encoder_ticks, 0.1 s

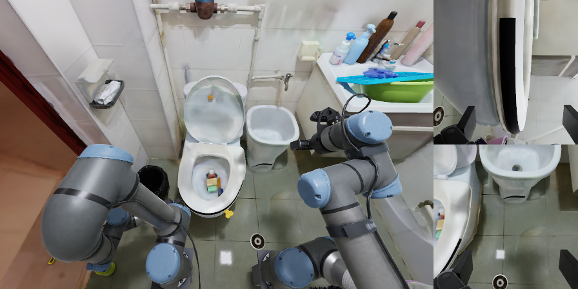R joints -72 -53 -112 -77 83 14, 368 -287 810, 47 2 -88, 3 -100 0, 88. L joints -5 -106 -148 -92 59 82, 269 236 441, 44 -87 -21, 10 -19 98, 88. Camera -65 45 1371, 62 1 -79, 3 -100 1
1232,1443,768,1171,2989,2206,88,1995,843,365,1004,2721,2977,88

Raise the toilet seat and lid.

1232,1443,768,1171,2989,2206,88,1945,837,346,1036,2673,2962,88
